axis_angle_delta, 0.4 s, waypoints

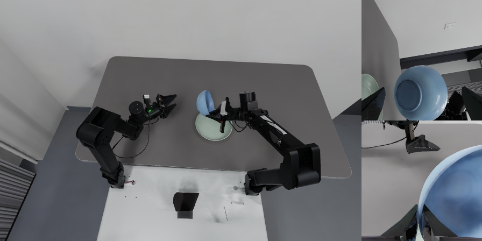R 282 -96 176, 20 86 -47, 98 -19 8, 4. L 342 67 190, 58 -81 6, -15 -4 99, 84. Camera -197 12 911, 52 2 -86, 6 -100 1

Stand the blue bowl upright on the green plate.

right position: -1.0 -2.0 -1.9; rotation: -1.00 0.02 0.06 19.3; gripper: 0.0
left position: -0.6 2.2 0.3; rotation: 0.05 -0.34 -0.94 0.6; gripper: 8.4
